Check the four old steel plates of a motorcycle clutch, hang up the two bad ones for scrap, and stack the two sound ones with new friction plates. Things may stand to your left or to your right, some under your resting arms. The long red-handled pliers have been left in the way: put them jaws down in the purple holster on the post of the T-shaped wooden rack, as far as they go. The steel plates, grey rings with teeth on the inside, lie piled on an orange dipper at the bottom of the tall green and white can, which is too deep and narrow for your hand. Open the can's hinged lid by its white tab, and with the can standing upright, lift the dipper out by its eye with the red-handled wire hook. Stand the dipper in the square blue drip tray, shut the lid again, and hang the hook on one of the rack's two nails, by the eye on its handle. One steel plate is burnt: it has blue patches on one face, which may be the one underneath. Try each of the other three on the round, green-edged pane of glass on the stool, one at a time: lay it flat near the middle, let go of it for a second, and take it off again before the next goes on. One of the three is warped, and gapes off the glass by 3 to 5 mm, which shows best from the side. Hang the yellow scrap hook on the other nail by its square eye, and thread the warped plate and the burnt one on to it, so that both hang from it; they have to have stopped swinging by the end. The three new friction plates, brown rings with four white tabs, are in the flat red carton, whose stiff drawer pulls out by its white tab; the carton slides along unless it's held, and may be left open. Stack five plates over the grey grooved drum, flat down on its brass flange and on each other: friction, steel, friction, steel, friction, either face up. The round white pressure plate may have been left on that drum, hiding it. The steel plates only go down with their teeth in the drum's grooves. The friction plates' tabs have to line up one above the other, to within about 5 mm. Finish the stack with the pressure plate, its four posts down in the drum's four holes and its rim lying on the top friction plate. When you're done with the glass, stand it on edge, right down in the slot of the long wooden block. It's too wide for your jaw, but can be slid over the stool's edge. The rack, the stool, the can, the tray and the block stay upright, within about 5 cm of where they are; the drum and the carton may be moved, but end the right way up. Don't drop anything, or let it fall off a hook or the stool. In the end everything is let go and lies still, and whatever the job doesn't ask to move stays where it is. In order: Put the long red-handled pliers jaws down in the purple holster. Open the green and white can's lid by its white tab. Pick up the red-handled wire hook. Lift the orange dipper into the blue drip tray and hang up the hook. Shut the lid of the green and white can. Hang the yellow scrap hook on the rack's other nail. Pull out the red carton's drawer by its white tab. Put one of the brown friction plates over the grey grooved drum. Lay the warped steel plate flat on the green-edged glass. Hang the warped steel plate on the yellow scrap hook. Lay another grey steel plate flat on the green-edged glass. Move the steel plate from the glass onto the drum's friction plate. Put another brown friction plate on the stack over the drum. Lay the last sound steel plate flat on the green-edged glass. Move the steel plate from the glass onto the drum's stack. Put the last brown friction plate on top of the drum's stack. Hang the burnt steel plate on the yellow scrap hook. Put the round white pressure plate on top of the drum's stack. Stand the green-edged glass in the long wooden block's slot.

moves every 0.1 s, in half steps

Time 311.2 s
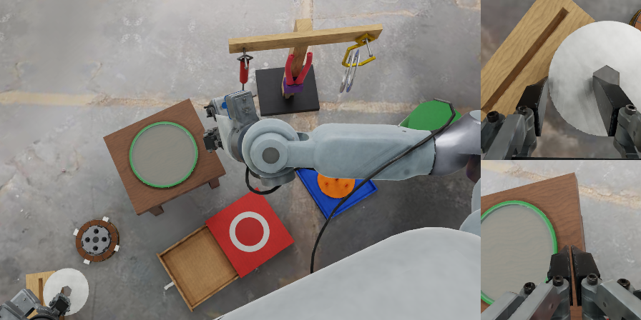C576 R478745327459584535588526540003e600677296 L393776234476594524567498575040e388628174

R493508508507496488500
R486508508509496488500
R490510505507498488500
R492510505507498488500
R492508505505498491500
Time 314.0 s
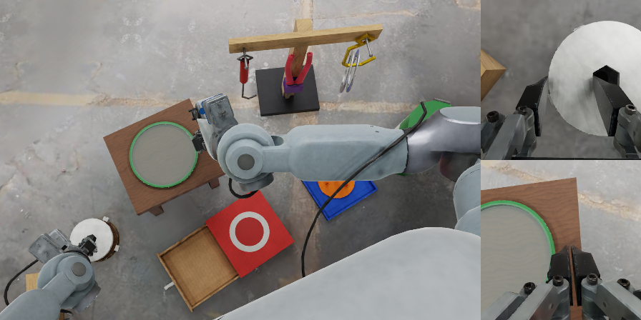C576 R476748329469586540589512544003e590679299 L401789264476594523567499574040e391652191

L503514503
L501512503
L501512503
L502512501
L500514500
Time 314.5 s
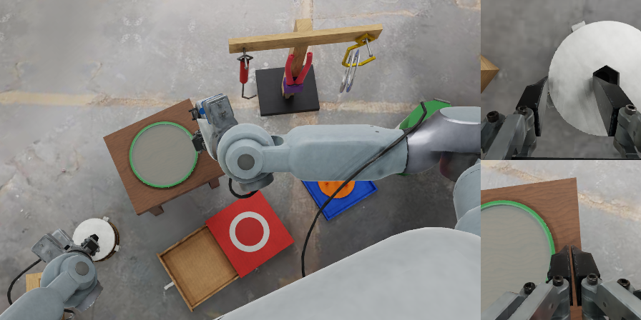C576 R476748329469586540589512544003e590679299 L402792265476594523567499574040e392654192

L500516500
L500514500
L500508500
hold
hold
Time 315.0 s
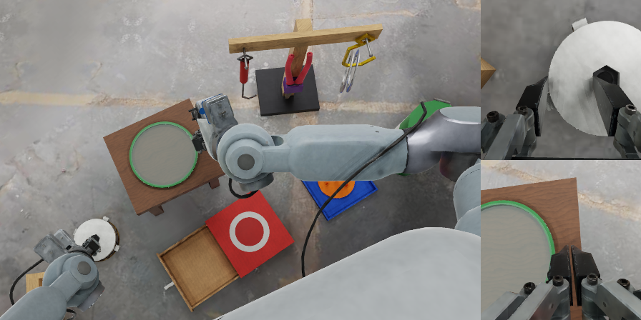C576 R476748329469586540589512544003e590679299 L401794265476594523567499574040e393655193

hold
L500500500500500500514
L500500500500500500511
L500500500500500500509
hold
hold
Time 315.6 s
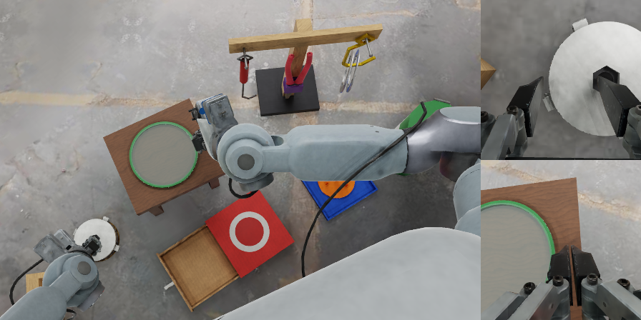C576 R476748329469586540589512544003e590679299 L401794265476594523567499574049e393655193

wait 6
R491528495 L500484500
R481556489 L500468500
R489548485 L502474505
R497528490 L507468509503502497500
R498516499 L506456507
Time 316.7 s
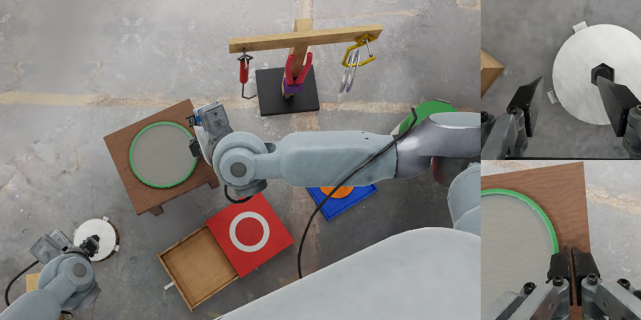C576 R473755328469586540589512544003e587681297 L401788264476594523567499574049e391651190

R496518494 L511454515515500489490
R498518493 L522460526525500479490
R485510488 L520470514526500476493
R476504485 L523474517527500474500
R465502480e470520484 L522478515527500474500
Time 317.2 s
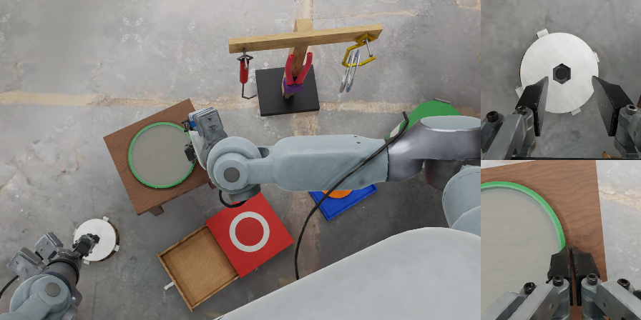C576 R471758326469586540589512544003e585683296 L406780269493591541565473571040e389642183

R461502479e465522480 L518480515526500476500
R458502476 L514480514526500476500
R458500476 L513480516526498476500
R459500478 L512482513526498476500e507506481
R457500477 L515482512526500476500e510514485
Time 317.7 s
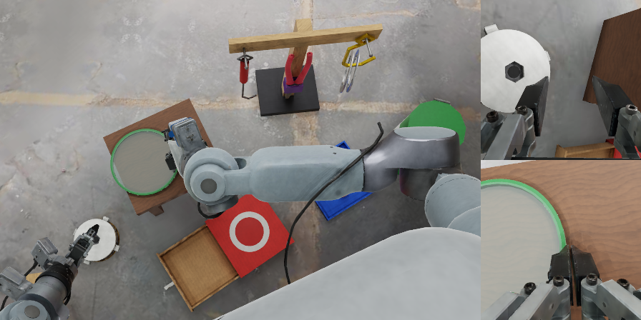C576 R460758321469586540589512544003e575687293 L413773275515574565554438558040e390641178

R457500477 L515482512526500476500
R455500477 L516482515527500474500
R473500486 L516484515527500474500
R489500494 L512484513526498476500
L511484515526498476500
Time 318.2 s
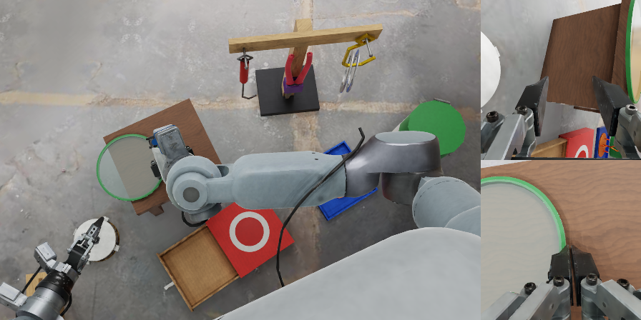C576 R454758318469586540589512544003e568688292 L419766279531549581535415538040e393648178

L513484516526500476500
L511484515526500476500
L511484515526498476500
L504496508514498486500
Re500492513 L502498505511500487500
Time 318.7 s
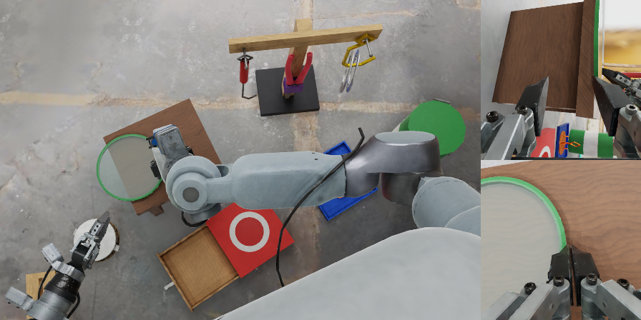C576 R454758318469586540589512544003e568688292 L423762283539525589517403519040e398660181

Re499490515 L505486510516500485500e528542506
L510490512516500485500e529546507
L500496504509498493500
L499498504508498495500
L504492506512500492500
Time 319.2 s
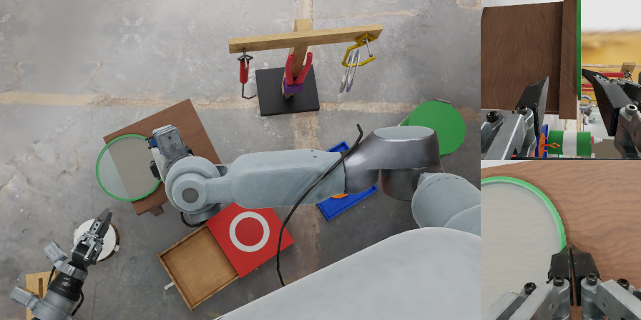C576 R454758318469586540589512544003e568687294 L426759285541510591507401508040e403668183

L508494507511500489500
L504492508511500489500
Re500492513 L501492509510500491500
Re500492513 L499498508506498496500
L497500503
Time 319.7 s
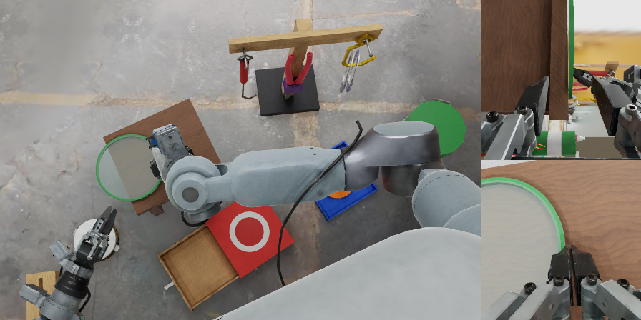C576 R454758318469586540589512544003e568686295 L427758286541500591500400500040e407673187

L497498503
hold
hold
L502496522500500500482
L504496536500500500482
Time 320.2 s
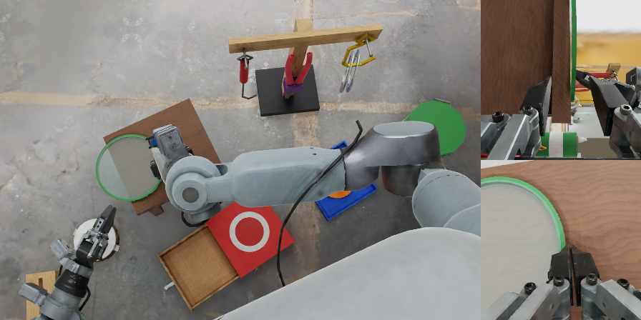C576 R454758318469586540589512544003e568686295 L427758288541501591500400501030e407673187

L506490534503500499487
L508494529
L510498525
L508496524
L505496521
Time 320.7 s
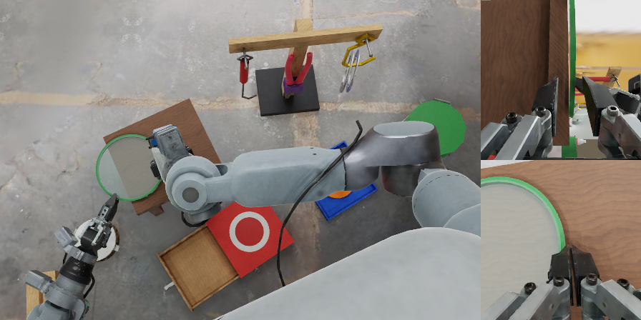C576 R454758318469586540589512544003e568686295 L429758294541500591500400501022e408675190

L506494519e508508496
L508494518e508508495
L507496515
L510498514
L507498511500500500477
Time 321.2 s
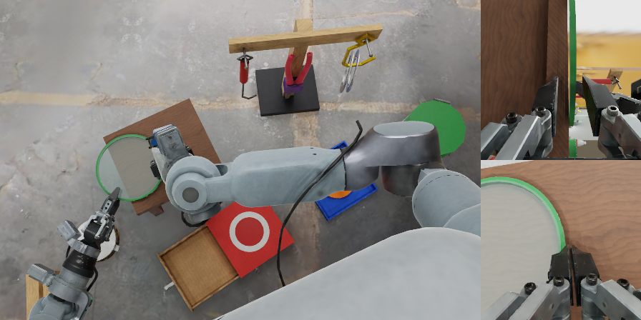C576 R454758318469586540589512544003e568686295 L430757297540501591500400501018e409676189

L502496507500500500477
L500496504502500501487
hold
L499498504500500500495
L499498504500500500495
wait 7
R513478505 L500486500
R524456511 L500474500
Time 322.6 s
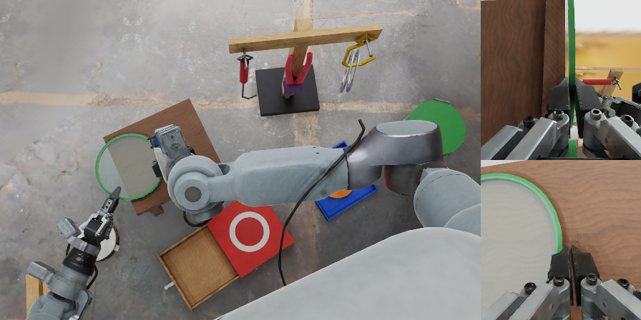C576 R455757317469587539589512544003e569686295 L430757298541501591500400501005e409675189

R530442516 L499464497
R534440511 L501462498
R542450503501500503519 L483460483505502510495
R544458497501500503519 L463458467506502519495
R548468490500500500513 L451460460507500522495
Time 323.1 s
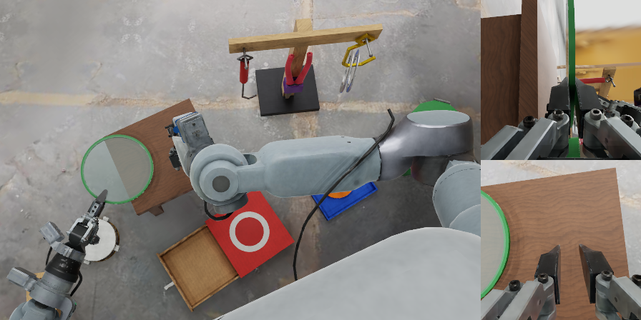C576 R465745320469586540589512544018e579682298 L426748295541503591508400499005e402667184

R554470486500500500523 L458462459507500522495e481456459
R561468486499500502521 L461462455506500524495e484454458
R556472487499500502514 L460468457504500523495
R558470488500500500522 L471476457504502523495
R561468485500500500519 L480482452504502523495
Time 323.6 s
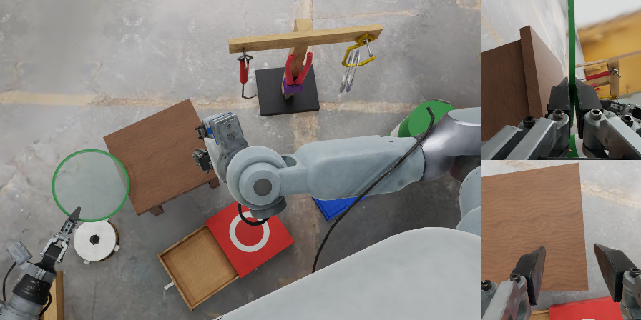C576 R482737317469586540589512544051e595677298 L414741283540509591532405495005e397654175

R558470488499500502513 L483486453503500520495
R557472485 L486490452502500522495
R561470486 L489494449502502524495
R557470485 L491496450500502522495
R529482492 L490498443501500526495
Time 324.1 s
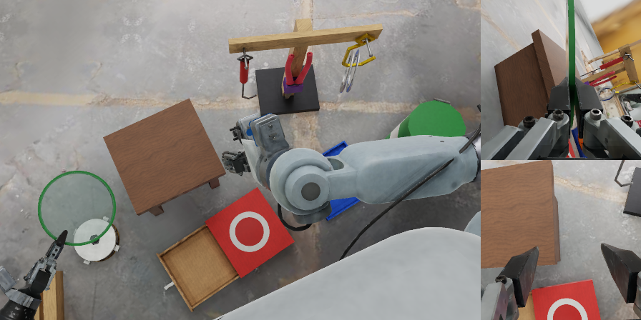C576 R496731314469586540589512544059e610670296 L409739271537516592552415493005e395644169

R506494496 L487498433501500530495
L493500450499502519495
L492504452497500518495
L488504442498496527495e499464480
L491506450497498520495e500472483
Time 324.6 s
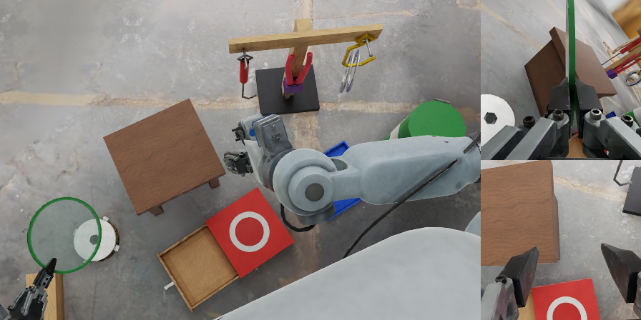C576 R497730314468586540589512544059e611669296 L405740257531525592570429495005e393635166

L494508453497496518495
L486510446496492526495
L491512450495496519495
L495514451494494517495
L484520445493490525495
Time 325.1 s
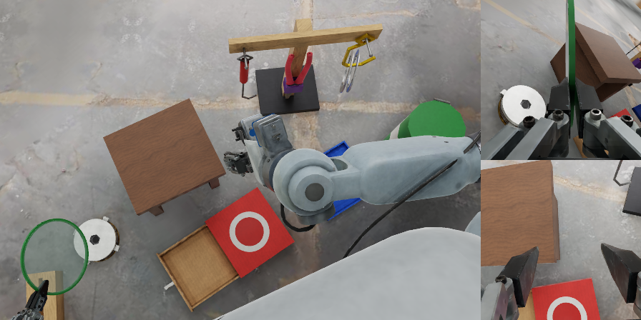C576 R497730314468586540589513544059e611669296 L400743245519533592584445502005e393629163

Re498492512 L493518450494494517495
Re497490514 L492516452494494517495
L475516448494492528495
L474512450493492523495e553496417
L457510437491490531495e560490414
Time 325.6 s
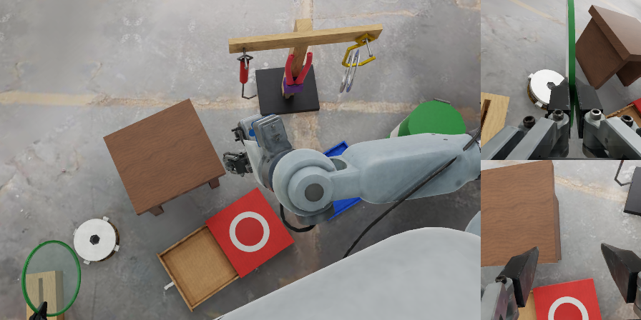C576 R496730314468586540589513544059e610668297 L397748235509541591592461509005e400629153

L446510433490492537495
L468502460494494521496
L468502466494498521495
L462504460491502529495e542500456
Re498490512 L468504466495498519495e543504459
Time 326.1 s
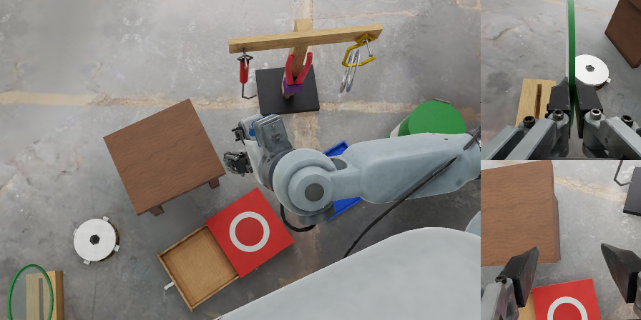C576 R497730314468586540589513544059e610668298 L388750223496548588598484513005e410627140

Re497490514 L468506471496498518495
L470508472494500521495
L469510469492500521495e540512468
L484518479496500511495e552532464
L486518491
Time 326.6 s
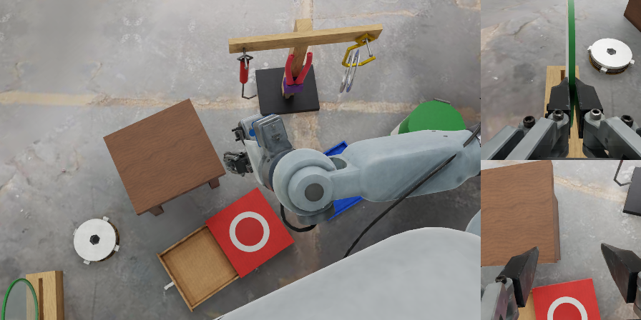C576 R497730314468586540589513544059e610667299 L383753217490551585599498513005e418630134

L489516500
L494516500e539536482
L497516497e551540479
Re496490511 L491510496
Re497490514 L489510500500498504495
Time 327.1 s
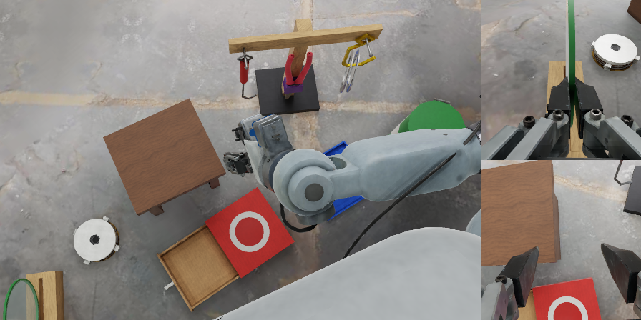C576 R497730314468586540589513543059e610666300 L382757217489551585599498513005e425638131

L496512499e536532490
L501508498e534526489
L492498499
L492496504
hold
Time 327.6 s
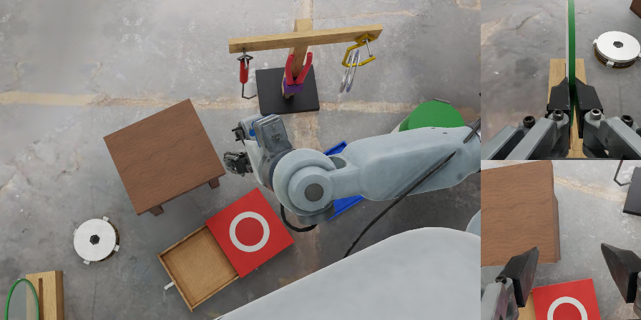C576 R497730314468586540589513544059e610665301 L382759217488551585599500514005e430642130

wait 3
L501502498
L501506496
L501510496e532526495
L503510497e541532494
L496510499
L493510502
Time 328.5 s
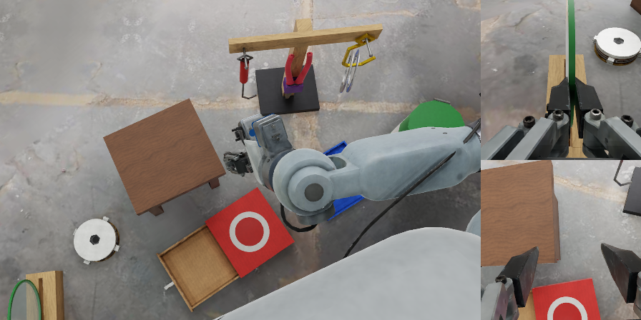C576 R497730314468586540589513544059e610665301 L382762217488551585599500514005e435648130

L498514499
L503516499e529532502
L503524499e537544505
L496526500
L496518500
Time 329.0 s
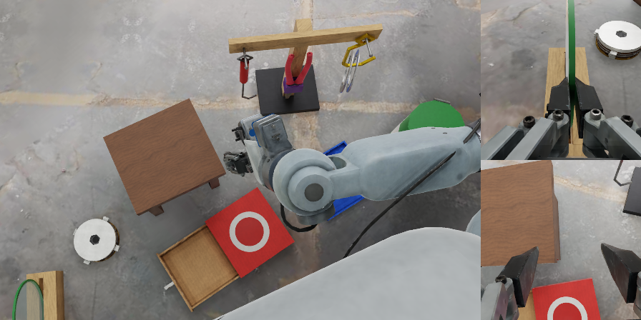C576 R497730314468586540589513544059e610665301 L382766217488551585599500514005e439654131

L498516499
L501518498e522530510
L501518498e526534510
L496514499
L496510500
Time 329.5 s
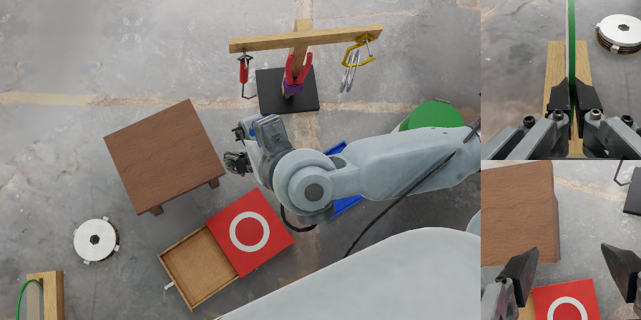C576 R497730314468586540589513544059e610665301 L382771217488551585599500514005e443660134

L498512499
L501512498e516522508
L501512498e520524510
L498506499
hold
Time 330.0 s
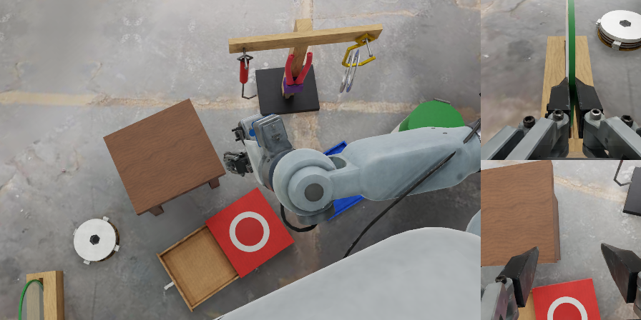C576 R497730314468586540589513544059e610665301 L382773216488551585599500514005e445664135

hold
hold
hold
L500498500500500500540
L500498500500500500540
L500500500500500500538
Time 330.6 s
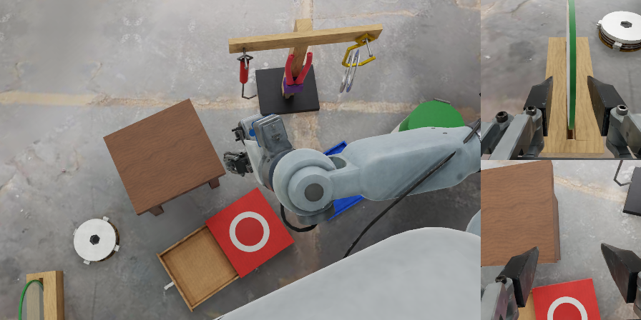C576 R497730314468586540589513544059e610665301 L382773217488551585599500514038e445664135

L503502499500500500518
L503502499500500500506
hold
L503502499
L503502497
L501502496
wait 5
L504494484500500500508
L505484470500500500508
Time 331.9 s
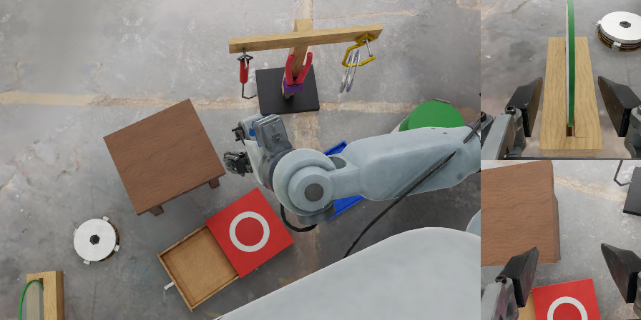C576 R497730314468586540589513544059e610665301 L382772215488550586599500514053e446663135

L506476455500500500518
L507470453500500500514e527482480
L506480468500500500509e528494487
L503482475
L502482477
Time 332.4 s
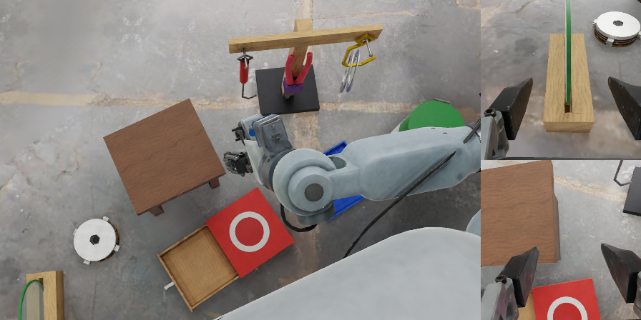C576 R497730314468586540589513544059e610665301 L384767205488550586599500514069e450660131

L502484473
L503486480e524502494
L504488484e529506498
L499488487
L497488490
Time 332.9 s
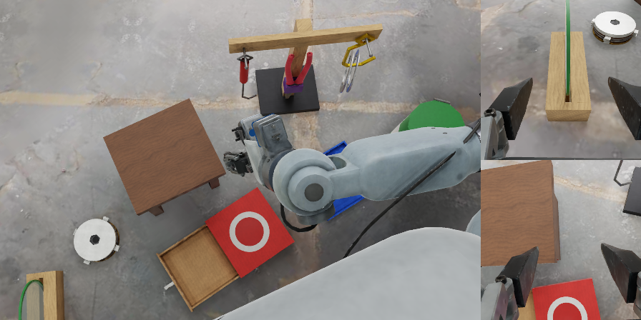C576 R497730314468586540589513544059e610665301 L385764201488550586599500514069e454659130

L502492490
L502492490e519506501
L502492490e523510502
L497494497
L495496502
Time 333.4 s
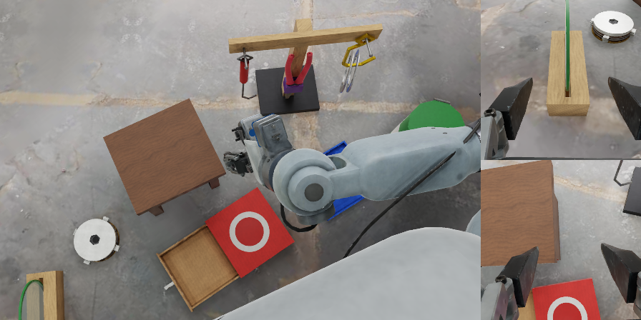C576 R497730314468586540589513544059e610665301 L385762198488550586599500514069e457660129

L499498504
L499498504
L500498504
L500500504
hold
